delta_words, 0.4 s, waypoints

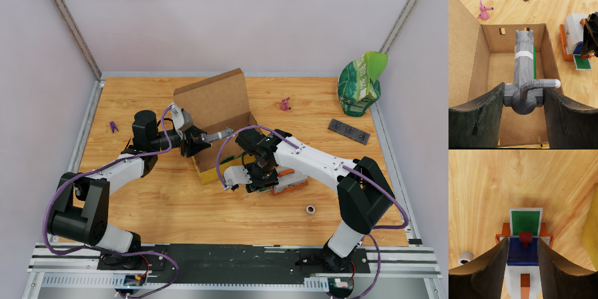R 118 883 387, -14 99 -3, -32 -2 95, 37. L -68 788 494, 94 15 32, 32 -3 -95, 43. Camera 956, -1 87 50, 100 1 0

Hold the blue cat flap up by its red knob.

R right 4 down 15 away 3 tipnear 1 cw 1 tipright 1 open 1 L right 0 close 43
